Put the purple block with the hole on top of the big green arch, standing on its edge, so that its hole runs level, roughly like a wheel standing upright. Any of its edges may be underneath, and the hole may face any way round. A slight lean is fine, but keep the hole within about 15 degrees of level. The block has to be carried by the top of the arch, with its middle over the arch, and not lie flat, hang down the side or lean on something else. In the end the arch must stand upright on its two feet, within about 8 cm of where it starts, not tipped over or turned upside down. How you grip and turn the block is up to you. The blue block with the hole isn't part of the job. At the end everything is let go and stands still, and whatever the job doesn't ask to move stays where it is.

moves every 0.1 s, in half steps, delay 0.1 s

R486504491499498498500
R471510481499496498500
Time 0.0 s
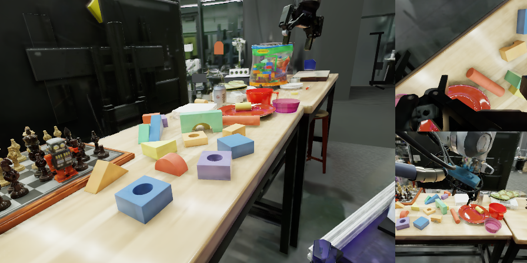C518 R577498430478597489409476466087e629429324

R440520460498490494500
R413528443498486491500
R385536426497484490500
R371542416497482490500
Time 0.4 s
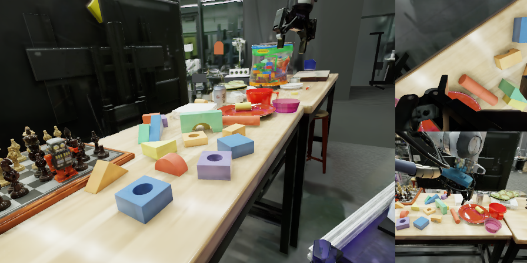C518 R567502423484598486411479459087e629428324

R366546413497480490500
R364550414498480487500
R365552415498480487500
R365552415495478486500
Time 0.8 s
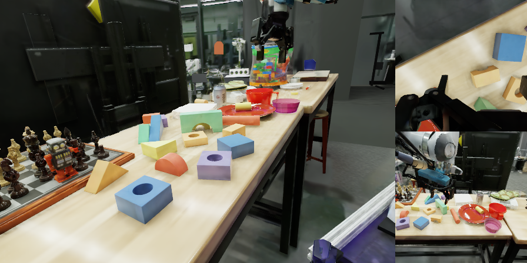C518 R547509409493598483416485448087e625427327

R365554415495476486500
R363554419494474485500
R360552422494472482500
R357554421493472480500
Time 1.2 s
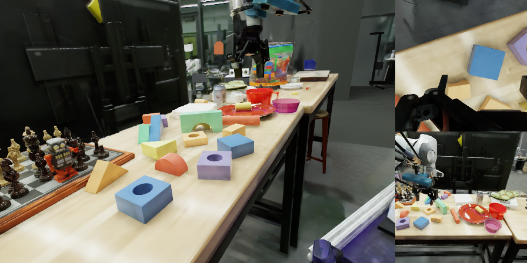C518 R529518394504598481424490436087e617426334

R357558421492468479500
R359562423493464478500
R366566430493460473500
R374570431493456470500
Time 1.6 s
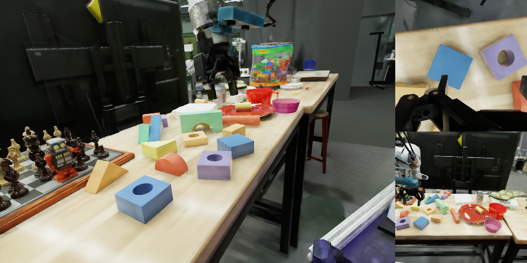C518 R510527380517596480437495423087e602427344

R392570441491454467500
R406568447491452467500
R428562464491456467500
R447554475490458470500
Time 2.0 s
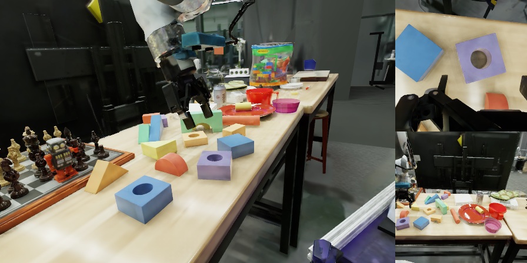C518 R497539369536592483457500410087e583433355

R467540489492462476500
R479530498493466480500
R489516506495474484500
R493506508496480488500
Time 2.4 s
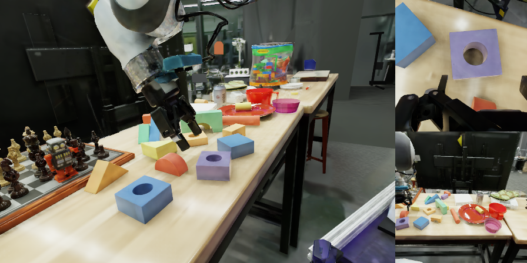C518 R494546367548587486473500404087e571440360

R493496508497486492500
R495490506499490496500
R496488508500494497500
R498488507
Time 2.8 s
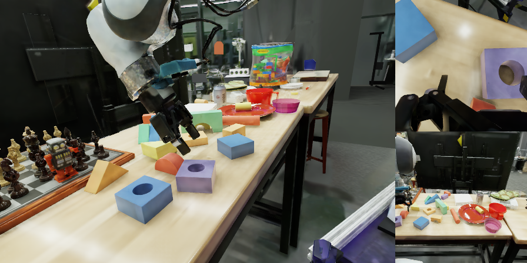C518 R494547367551585487476499403087e568442361

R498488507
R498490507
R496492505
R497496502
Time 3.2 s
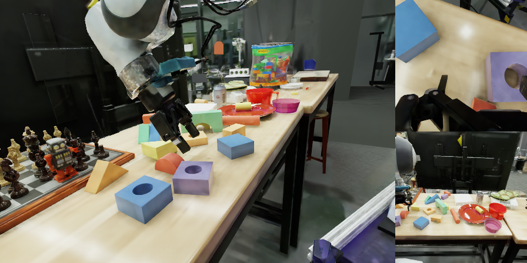C518 R494546368551585488478500403087e568442361

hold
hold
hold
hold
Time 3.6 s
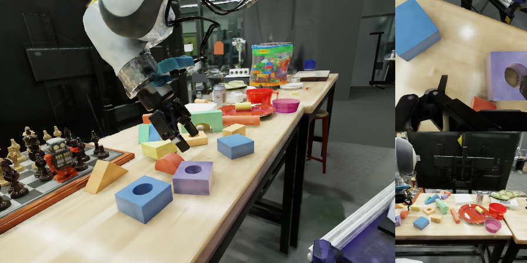C518 R494546368552585488478500402087e568442361

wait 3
R497496492
R492496486500500503500
R483492473502500506500
R475490459502500509500
R469488451504500512500
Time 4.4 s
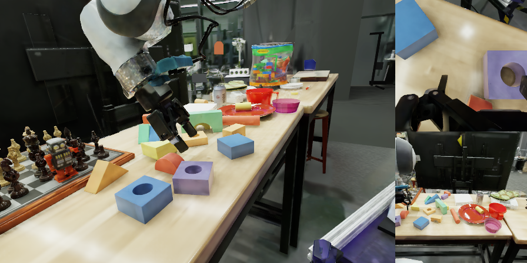C518 R492545365551585489480499402087e567443360

R465488446503502515500
R466490451503506515500
R471490457504508512500
R479492468503508510500
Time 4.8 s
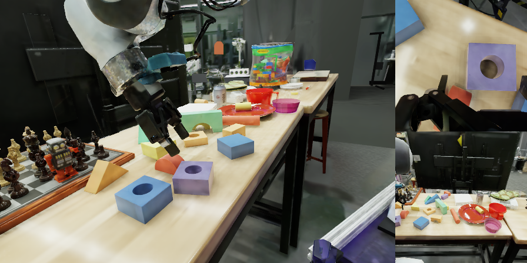C518 R487544358547588492483500401087e567442358

R484494475502508509500
R490496483502508509500
R493496488500510507500
R496496491500510507500
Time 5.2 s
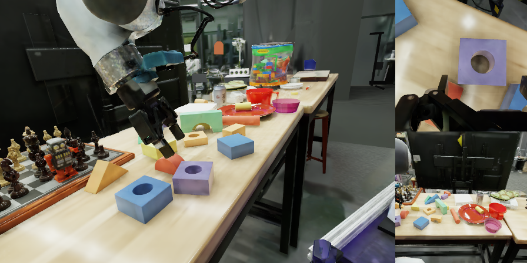C518 R486543356546589492483500401087e567442357

R497498490501510504500
R497498490501510504500
R498498491501510504500
R500498493501508504500
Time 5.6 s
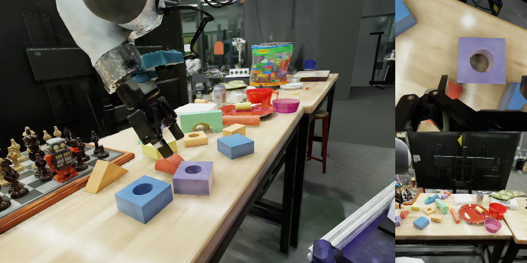C518 R485543356545589492481500402087e567442357

R504498495
R506500498
R507502500
R507504502
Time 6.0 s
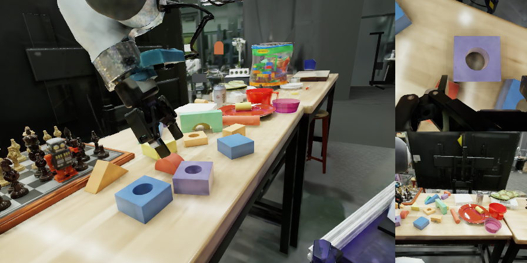C518 R485543355543590491479500402087e568441357

R504504502
R502502503
hold
hold
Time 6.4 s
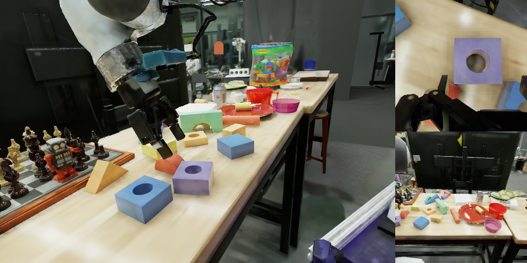C518 R486543355543590491479500402087e568441356

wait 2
R506516498498498501500
R512534496
R525554494
R535568494
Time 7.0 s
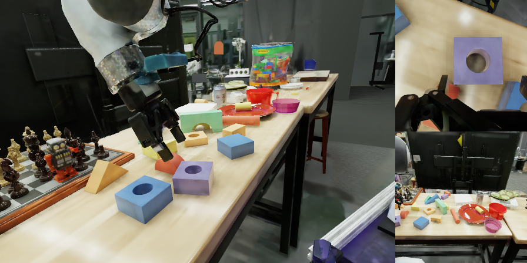C518 R486547354543590491479500402087e568441357

R536568495
R535560497
R528544497
R519530499
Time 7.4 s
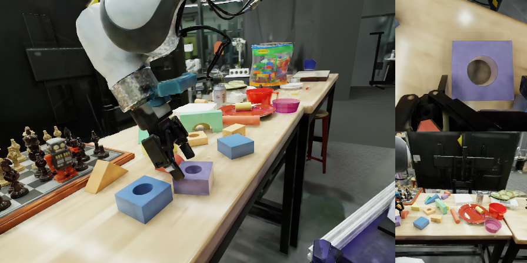C518 R491557353543590490478500402087e569441357

R512514499
R506504501
hold
hold
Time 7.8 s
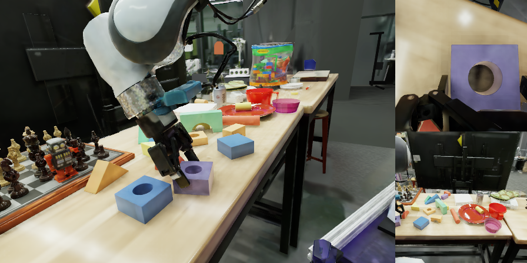C518 R492559353543590490478500402087e569441357

hold
hold
R501500502498496501460
R501502502498496501460
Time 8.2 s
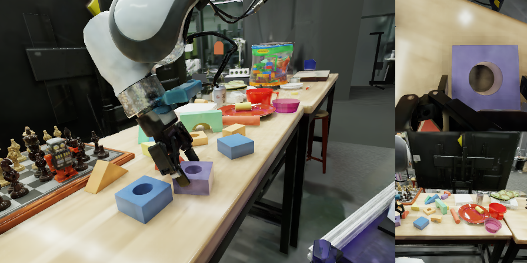C518 R493558353543590491479500402086e569440357

R500500500498498501460
R500500500500498500460
R502500499500498500460
R500500497500500500460
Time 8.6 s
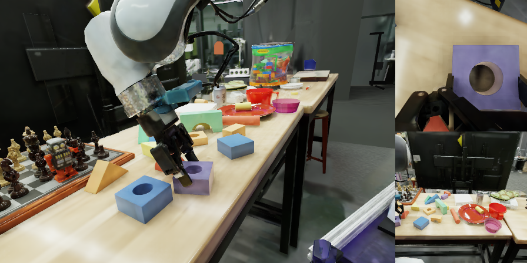C518 R493558354543590491480499402074e569440357

R499500498500500500460
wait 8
R501482502
R501464502
R499442506497496510490
R502422509493490518490
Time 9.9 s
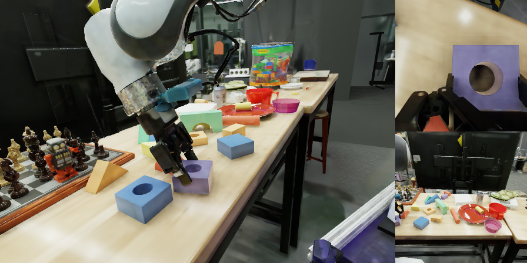C518 R492556354541591491480499402074e572439356

R506414515488482531490
R511414524487478542490
R517420537485474551490
R523426548485474553490
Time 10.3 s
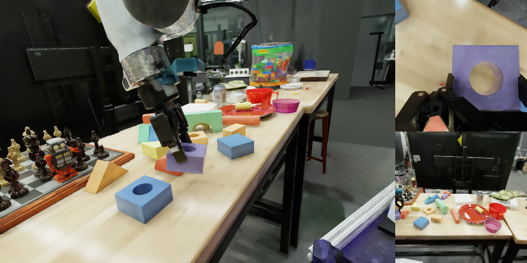C518 R490544357525596487490489401074e582433352

R526432565485472553490
R525436578486472555490
R524442597486472555490
R522444608486472555490
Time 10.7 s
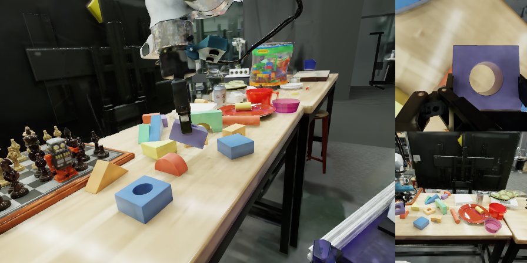C518 R491534368500598480508480402074e597427346

R521450619486472555490
R518454629486472555490
R513462639484472556490
R509468647484472556490
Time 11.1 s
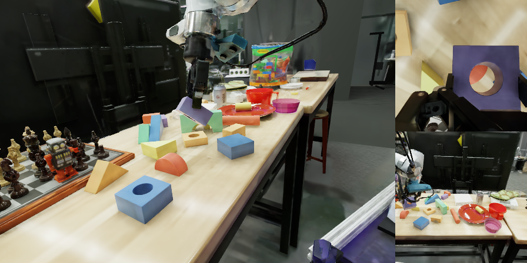C518 R495527388476593471526478406074e604426345

R507474654484470556490
R503480655483468555490
R494486656482466556490
R488492658482466556490
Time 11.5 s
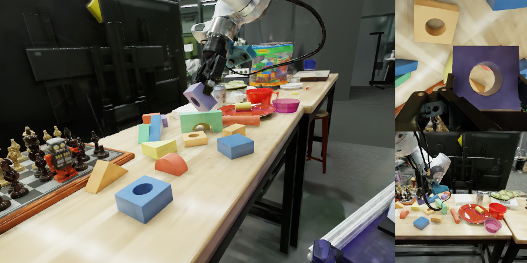C518 R499524410456581462543482412074e603427353

R484500653482466556490
R482506647482466556490
R480512624482468553490
R479516603482468550490
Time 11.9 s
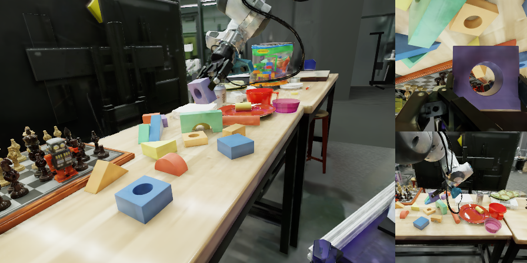C518 R501524431442563449559489420074e596433369

R477516574487472542490
R478514551489474538490
R478508531491480529490
R480504517494484522490
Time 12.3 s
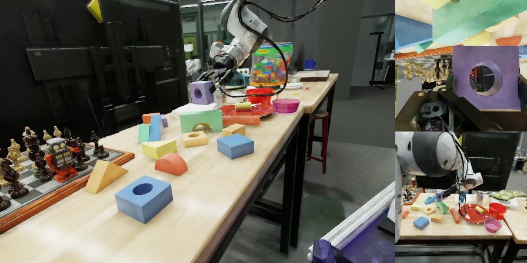C518 R500527439437548439568496426074e591440383

R483498510496488515490
R485494506497490510490
R486492505498492507490
R488492504498494507490
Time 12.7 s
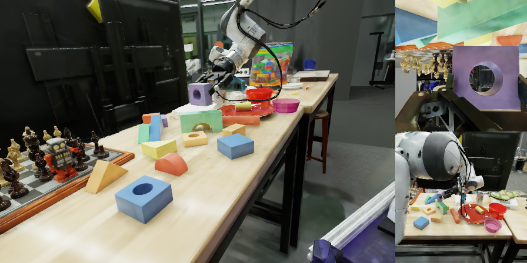C518 R499527440437545437570498428074e590443387

R490494503498494507490
R492498503498496504490
R495502504
R497502502
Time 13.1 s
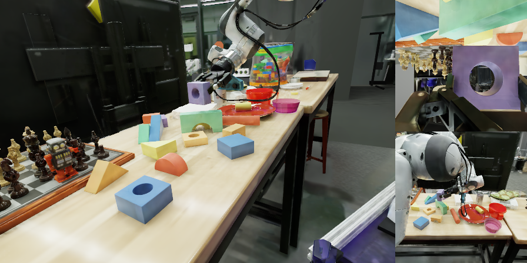C518 R498527441437543436571499430074e589444388

hold
hold
hold
hold
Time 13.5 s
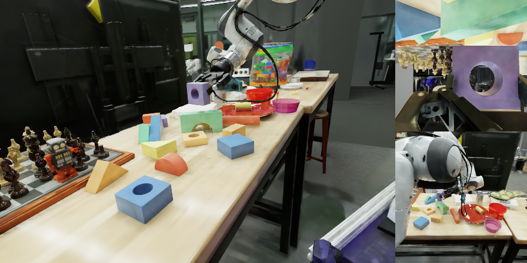C518 R498527441437543435572499430074e588445388

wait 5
R504510492
R505520486
R505526484
R505526484
R503526490
R501526494
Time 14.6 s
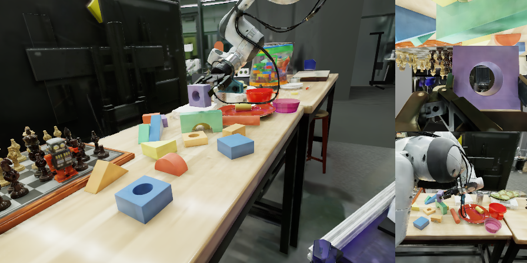C518 R499529439438542434572499431074e588445388

R498528497
R497528500
R496530501
R496532501
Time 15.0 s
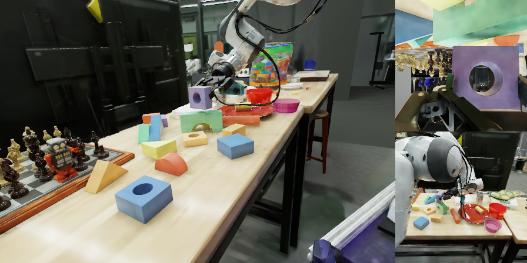C518 R499531438438542434572499431074e588445389

R494528502
R494522502
R494518502
R494516502
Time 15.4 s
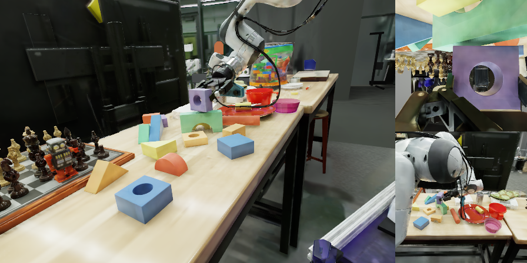C518 R499532438438542434572498431074e588446389

R494514502
R494514502
R493512500
R494510499
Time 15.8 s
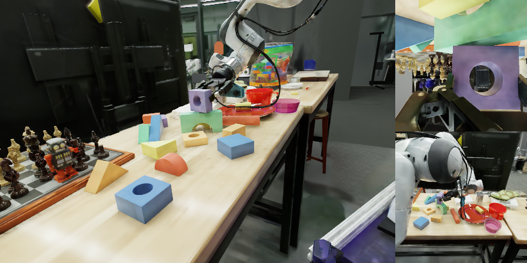C518 R499533439437543435572499430074e588446389

R496506498
hold
hold
hold
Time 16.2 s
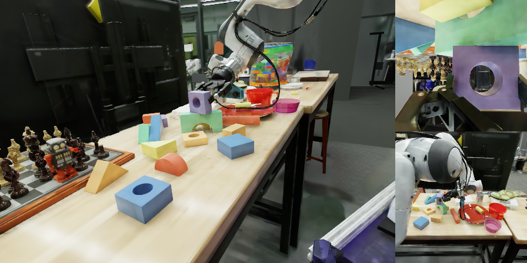C518 R499534439437543435571499430074e588446389

hold
R500498500500500500514
R500498500500500500514
R500498500500500500514
R500498500500500500509
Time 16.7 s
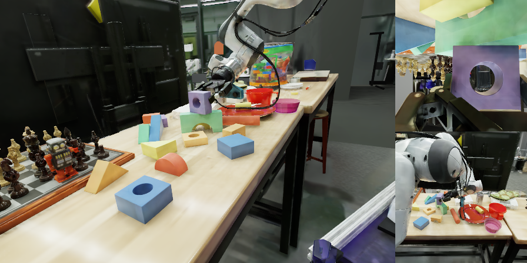C518 R499534439437543435571499430087e588446389

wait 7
R509492508
R516486515
R535470534
R551456549
R566440558
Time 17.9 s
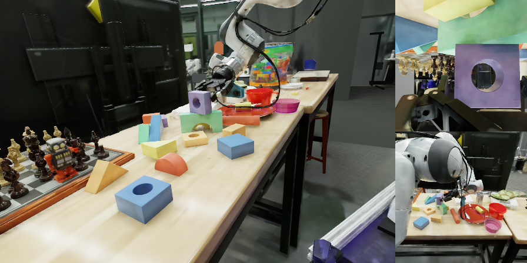C518 R500532442436543437571501429088e589446390

R572434561
R564442550
R553452538498496494500
R534472519497496492500
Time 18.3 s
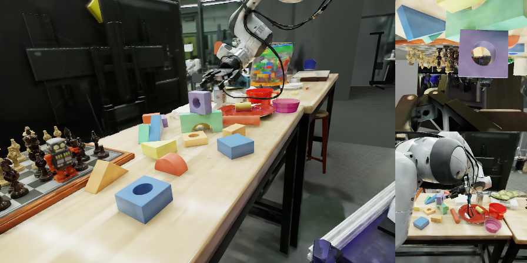C518 R508523451434542438570504429088e592446391

R522486506496496491500
R516496498494496492500
R515498497494496492500
R515500497494496492500
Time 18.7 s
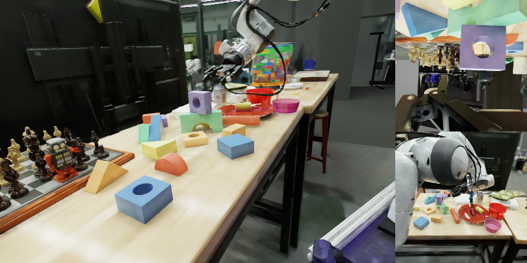C518 R509521452434542438570504429088e593446391

R515500497494496492500
R513500500495496494500
R508500504
R505502506
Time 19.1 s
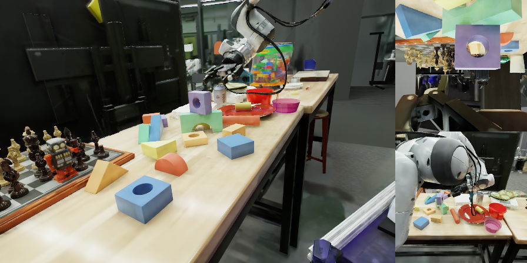C518 R511521451437543436571500430088e593446391

R501504504
R500504503
hold
hold
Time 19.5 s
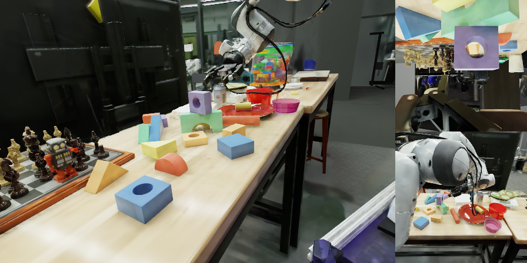C518 R511521452437543435571499430088e593446392

hold
hold
hold
hold
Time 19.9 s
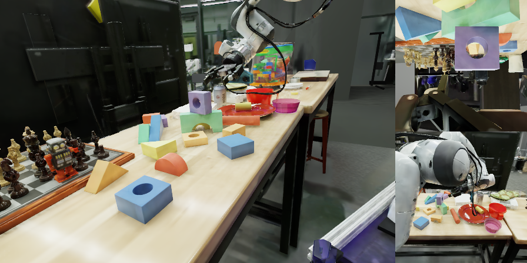C518 R511521452437543435571499430088e593447393

hold
hold
hold
hold
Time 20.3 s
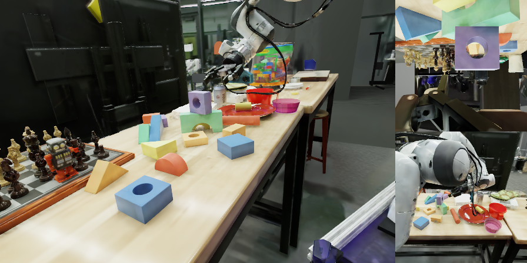C518 R511521452437543435571499430088e593447393

hold
hold
hold
hold
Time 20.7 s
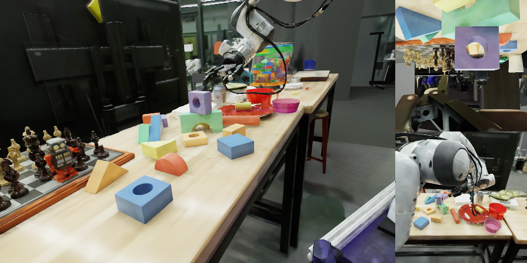C518 R511521452437543435571499430088e593447393

hold
hold
hold
hold
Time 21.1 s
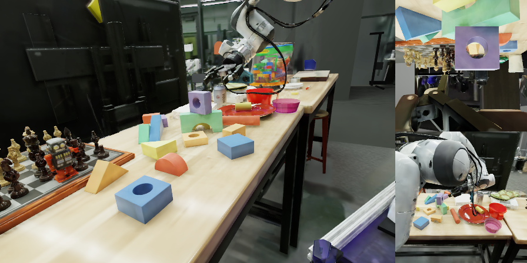C518 R511521452437543435571499430088e593447393

done
